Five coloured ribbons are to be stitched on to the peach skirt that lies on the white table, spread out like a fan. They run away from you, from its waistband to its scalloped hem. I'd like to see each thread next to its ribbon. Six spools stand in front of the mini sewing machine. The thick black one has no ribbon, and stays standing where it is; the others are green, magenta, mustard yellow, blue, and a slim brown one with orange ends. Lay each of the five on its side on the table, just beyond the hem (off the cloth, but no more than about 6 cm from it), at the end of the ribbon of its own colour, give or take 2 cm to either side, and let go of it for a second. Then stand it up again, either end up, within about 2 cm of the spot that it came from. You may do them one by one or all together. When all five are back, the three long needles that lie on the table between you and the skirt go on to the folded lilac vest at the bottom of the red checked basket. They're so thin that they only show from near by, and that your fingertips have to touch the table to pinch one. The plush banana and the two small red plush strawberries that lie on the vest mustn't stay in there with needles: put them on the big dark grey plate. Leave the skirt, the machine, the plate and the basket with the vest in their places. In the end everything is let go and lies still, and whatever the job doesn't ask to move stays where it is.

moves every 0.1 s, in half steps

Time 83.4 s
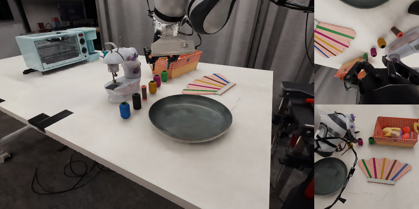C529 R504558426490588547402499481057e584425352

R481526524508500497500
R481516519506500497500
R483510516506498497500
R484506517505498498500
R485508515506498497500
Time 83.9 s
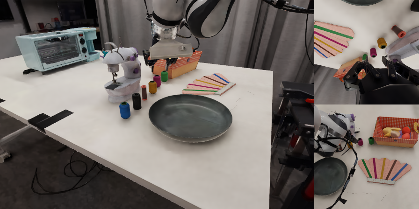C529 R502559427490587548402499482057e582428353

R490508515
R493508510
R496506507
hold
hold
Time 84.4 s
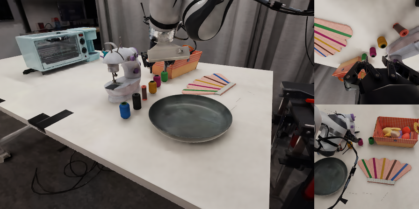C529 R501561429491586550402501481057e580430353

R503496499
R504496497
R504496497
R504496497
R504496497
R504496497
R504496497
R504496497
R504496497
R504496497
R504498497
R504498497
R504500497
R504500497
R504500497
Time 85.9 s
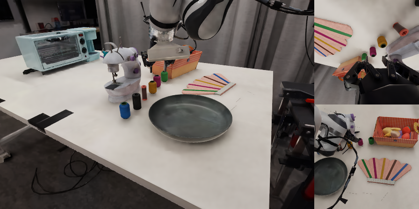C529 R501560429491586550402501481057e580430353

hold
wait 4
R498508504
R497514505
R496532516
R492548528
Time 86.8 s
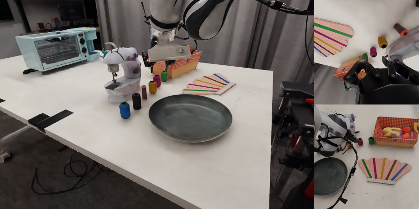C529 R502561429492586550402502481057e580430353

R489564537
R481572544
R474564541
R471554534499498506500
R469544529499498506500
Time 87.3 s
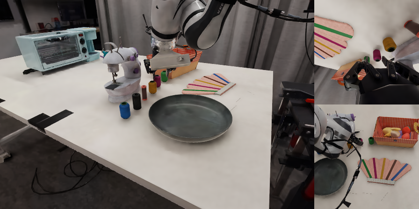C529 R504569433494587550402504482057e577435356

R471540525499498506500
R472532519499498506500
R474528516499498506500
R476524512499498506500
R477520510499498506500
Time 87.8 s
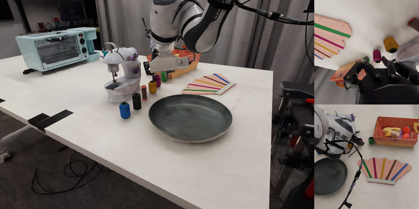C529 R503571435494586550402504482057e576438357

R477518510499498506500
R477518510499498506500
R481518510
R489514508
R493508505
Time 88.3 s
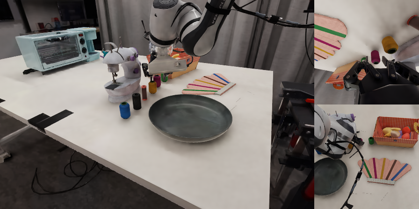C529 R500574436491586550402501481057e575441358

R496502503
hold
R501494498
R504496497
R504496497
R504496497
R504496497
R504496497
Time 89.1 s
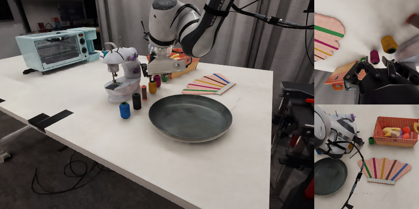C529 R499574437491586550402500481057e575442358

R504496497
R504496497
R505496496
R505496496
R505496496
R505496496
R505498496
R505498498
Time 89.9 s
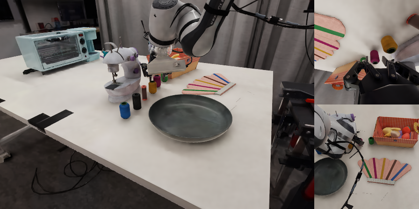C529 R500574436491586550402501481057e575441358

R504500497
hold
hold
hold
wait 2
R499500502500500500460
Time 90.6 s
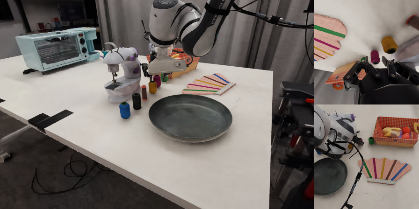C529 R500574436491586550402501481055e575441358

R499500502500500500460
R499500502500500500460
R499500502500500500460
R499500502500500500467
R499500502500500500470
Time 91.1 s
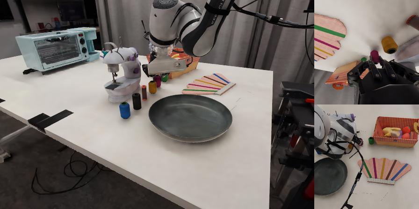C529 R500574436491586550402501481030e575441358

R499500502500500500470
R499500502500500500470
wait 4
R502488501
R502474501
R522460496499490493490
R546452490497482485490
R592460480496466473490
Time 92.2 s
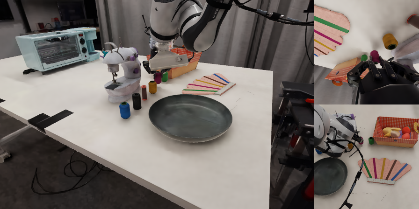C529 R502569437491586549403505475030e577437358

R624472470494452463490
R647484462493438453490
R651490457494430447490
R638490457496424444490
R624486461497422442490
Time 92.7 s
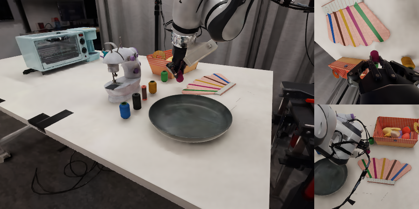C529 R526568433501589546426531440030e586426359

R593482470499422436490
R565478480502422436490
R529472493506424433490
R503470504507424431490
R479468514508426429490
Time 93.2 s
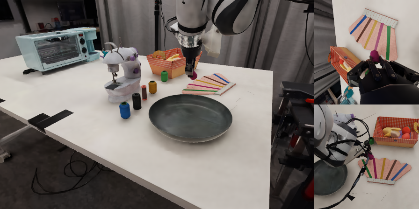C529 R537564430516585549481552417030e590421358

R462466525509426430490
R456468533510428429490
R455474535511428427490
R459484535509428426490
R464492535510428424490
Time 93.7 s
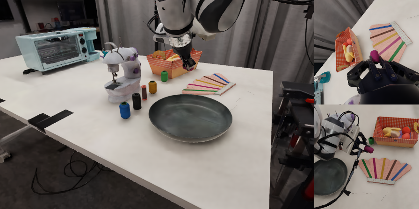C529 R532557433528574562544547424030e587423355

R469506538509430423490
R471514539509430423490
R463538544509432423490
R457558547508434425490
R455580547507446438490
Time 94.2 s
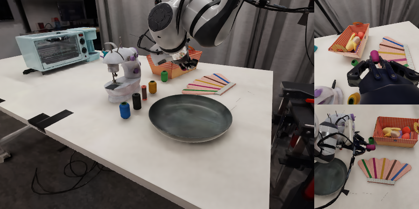C529 R531561437531559575587514453030e580431354

R454594544510458451490
R461584536509472471490
R465570529510482485490
R468548526510490494490
R470530523510492498490
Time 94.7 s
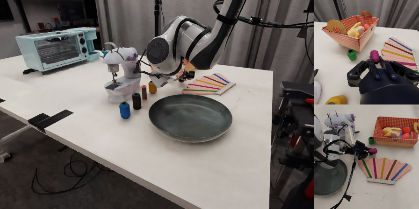C529 R529574439531553579593498464030e573444356

R472522519509494500490
R475518518508494502490
R478518516508494502490
R479516514508494502490
R479514514508494502490
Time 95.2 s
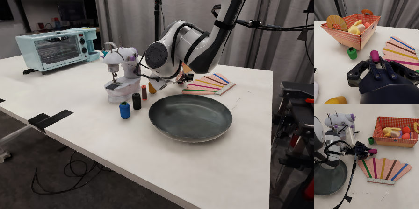C529 R528576440531552579594497465030e572446356

R479510514507494504490
R479508514507494504490
R479506514507494504490
R479506514507494504490
R483508511507496504490
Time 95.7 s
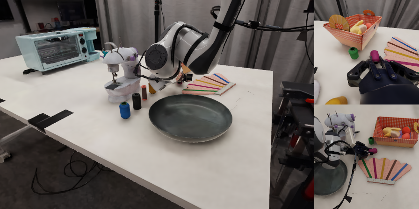C529 R527577441530551580594497467030e571447356

R487508507504498505490
R494506503
R497502501
hold
hold
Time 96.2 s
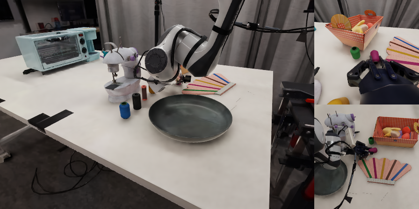C529 R525578442529550582594499467030e570449356

hold
R501498498500500500525
R501498498500500500525
R501498498500500500525
R501500498500500500517
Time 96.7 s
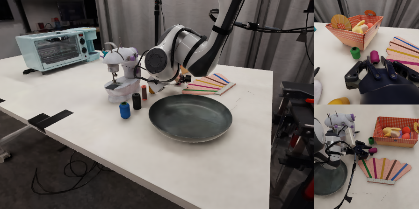C529 R525578442529550582594500467051e570449356

R503500499500500500507
hold
hold
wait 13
R500498500500500500460
R498498499500500500460
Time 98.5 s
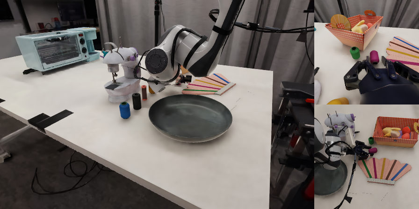C529 R525578442529550582594500467047e570449356

R498498499500500500460
R500498500500500500460
R500498500500500500469
R500498500500500500471
R500498500500500500471
R500498500500500500471
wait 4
R501488498
R501476498
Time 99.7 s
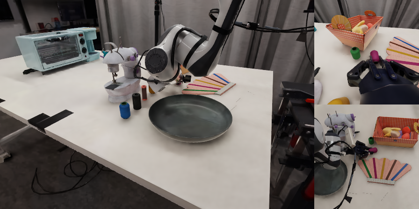C529 R525577442528550582594500467030e571448356

R504448497498506508490
R505422494499512515490
R512408486497528537490
R518404478494542554490
R524424472490552567490
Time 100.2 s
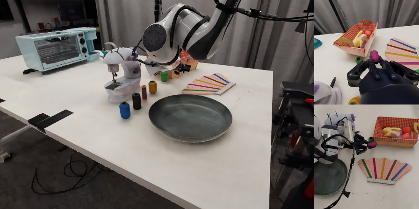C529 R524563441528554579588518456030e576438355

R525446470489558573490
R525472470488562575490
R523490469490566576490
R521504468489568573490
R523512469489568573490
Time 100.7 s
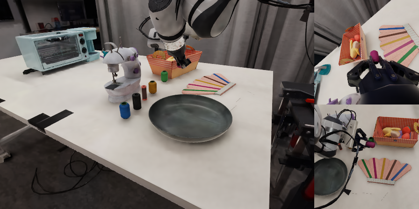C529 R527557438526570567549550429030e584426356

R527514469487568572490
R535512468487566572490
R540508471487568572490
R542506472486568570490
R532504474487570568490
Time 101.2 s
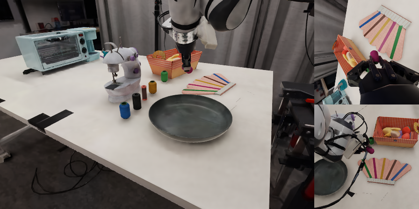C529 R533560433514583554491555417030e591421358

R522502475487572568490
R498502483488574566490
R479504489489574564490
R445504501493574562490
R421508508494576558490
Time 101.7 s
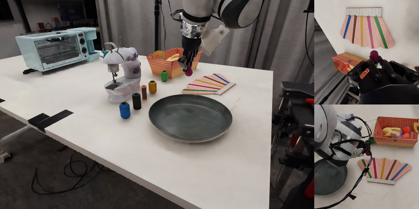C529 R531560430500589545435534432030e594418358

R392512516497574553490
R369520526501572550490
R354532534504566545490
R349540538505562541490
R371556539506550532490
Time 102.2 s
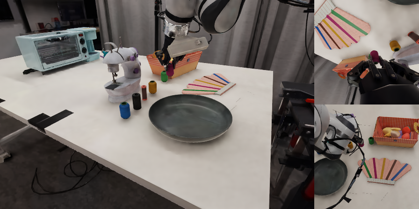C529 R511560431492588546406508467030e586425356

R392566538505540525490
R428566534504526514490
R452562531503514508490
R470552527503508504490
R477542522
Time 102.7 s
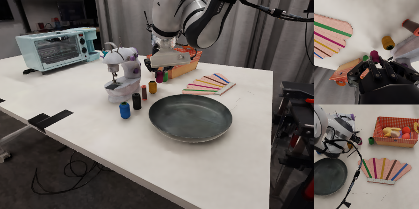C529 R503568434491587549402501481030e578435356

R479534518
R479530514
R480528512
R480526512
R480524512
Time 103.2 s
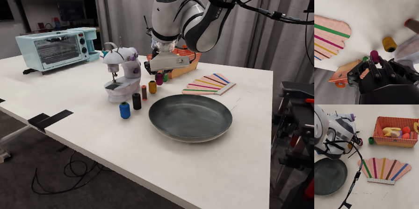C529 R502571434491587549402501481030e577437357

R482520513
R483518511
R483516511
R483516511
R484516510
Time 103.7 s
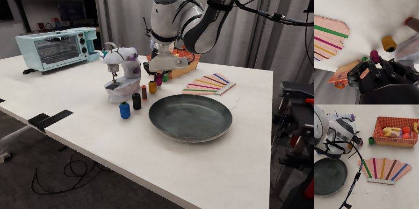C529 R501572435491587549402500482030e576439357

R489514508
R493508505
hold
hold
R504498497
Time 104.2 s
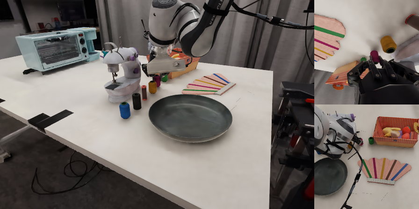C529 R499573436491586550402500482030e574441357

R504498497
R504496497
R504496497
R504498497
R504498497
R504498497
R504496497
R504498497
R504498497
R504498497
R504498497
R504498497
R504496497
R504496497
R503498499500500500527
R503498499500500500527
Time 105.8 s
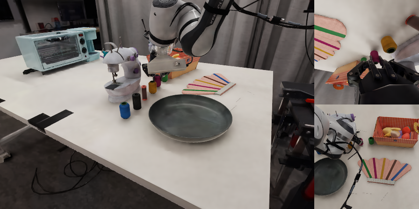C529 R500573436491587549402501482034e575441357

R501500498500500500527
R500500500500500500519
R500500500500500500509
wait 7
R500492496
R501482489
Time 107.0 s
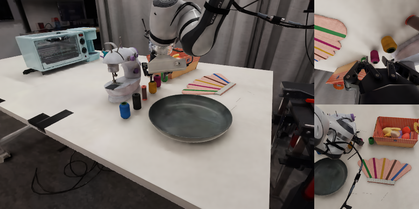C529 R500573436491587549402500482056e575440356

R508458477
R513438466
R541424469504502497493
R568418477505504496493
R584428494509508496495
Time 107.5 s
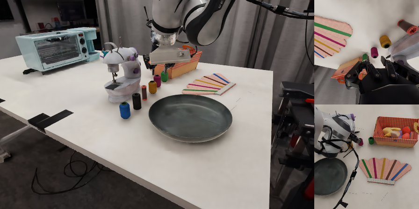C529 R504563432491586550402500482049e578432352

R587440507513510498500
R556462523520516501500
R519480533525520504500
R490508540525518504500
R477530549523514503500
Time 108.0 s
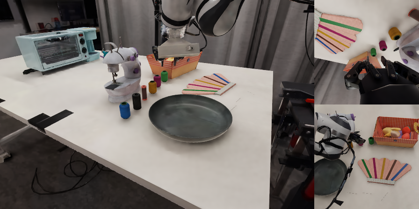C529 R512556435495581558400500491050e580427345

R476540551520510501500
R478540551516506499500
R478526543513504500500
R478514534511502501500
R477506526511500501500
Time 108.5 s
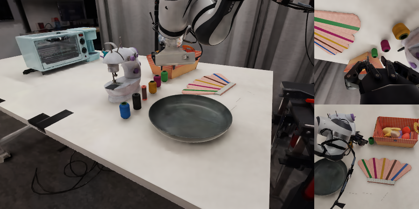C529 R512561439498579562400501495050e575434345

R480502521509500500500
R483502520508500502500
R484504518508500502500
R487504516507500499500
R490506511
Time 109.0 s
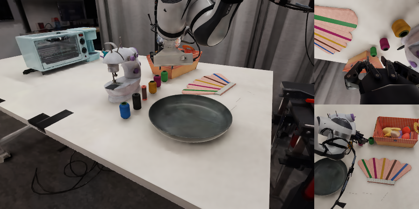C529 R510561442497577564400500495050e574435345

R495504506
hold
R502496501
R503494499
R504496497
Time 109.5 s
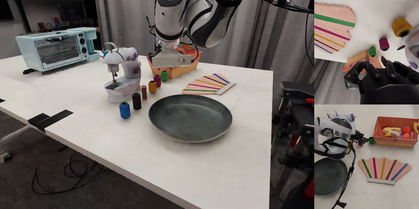C529 R509562443497576565400501495050e573437345

R504496497
R505496496
R505496496
R503496495
R503498495
R505498496
R504498497
R504498497
R504498497
R505498496
R504500497
R504500497
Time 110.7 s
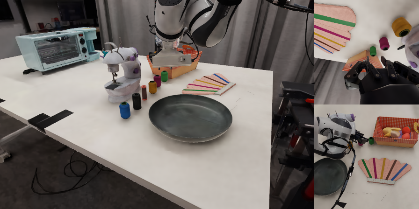C529 R509561442498576565400501495050e573436345

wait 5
R498506504499502502500
R498512508497506501500
R496520516496518500500
R494528524495530502500
R487536534494532503500
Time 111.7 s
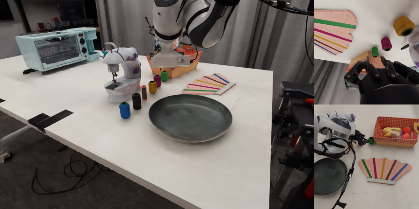C529 R511563443504577564400501504050e574437346

R483544541494528503500
R484552544495518502500
R486558544497512501500
R487554538497506501500
R487548534
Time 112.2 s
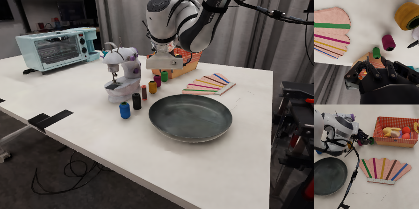C529 R511568448510578561401501514050e572441351

R485544528
R485542528
R484536521
R484530517
R484526514
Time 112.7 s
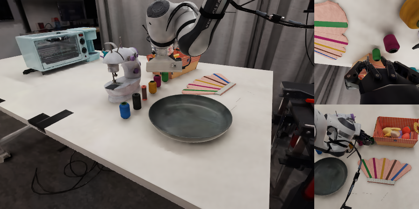C529 R512570450510578562401502514050e571445353

R485522512
R485522512
R485522510
R488520510
R491516509
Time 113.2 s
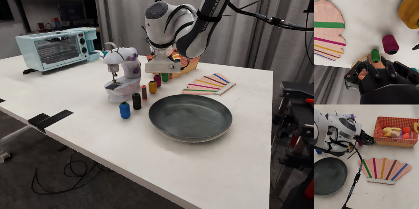C529 R510573451510579561401501515050e571447354

R493510505
R495502502
hold
R499496497
R501496498
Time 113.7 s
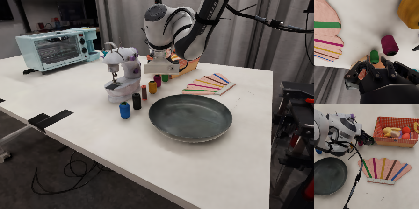C529 R509574452510579561401501515050e570448355

R502496496
R504498497
R504496497
R505498498
R505498498
R505498498
R505498498
R505498498
R504496497
R504496497
R503496499
R501496498
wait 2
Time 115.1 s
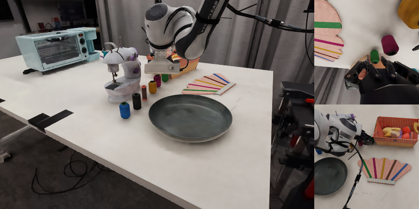C529 R510573452509579560401500515050e570448355

hold
hold
hold
R500500500503500499460
R500500500503500499460
R500500500503500499460
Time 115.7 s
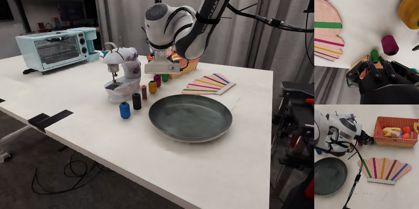C529 R510573452509579561401501514033e570448354

R500500500502500501464
R499500502500500500471
R501502503500500500471
R501500503500500500471
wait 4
R500488500
R500476500
R504462488499494497490
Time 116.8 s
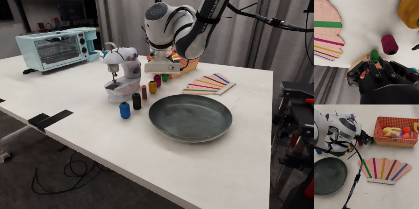C529 R509572452509579561401501514030e571447354

R509450475498488495490
R521454448495476488490
R530462425495466484490
R540474406494454477490
R548484396493448471490
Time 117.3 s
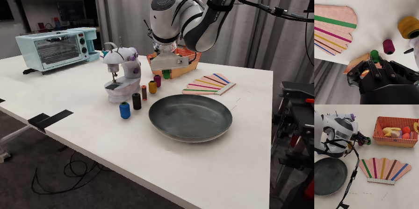C529 R512567443505579561400509497030e573438349

R549488393493436462490
R549488393494428456490
R543486410497422449490
R535486426500420444490
R524486449502420440490
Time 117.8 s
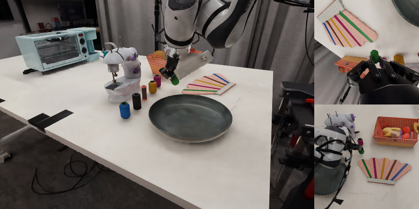C529 R518567425501580560419536453030e577430343

R517484468504420437490
R510484485508422434490
R505484496510424433490
R501484503511424431490
R497484510511426431490
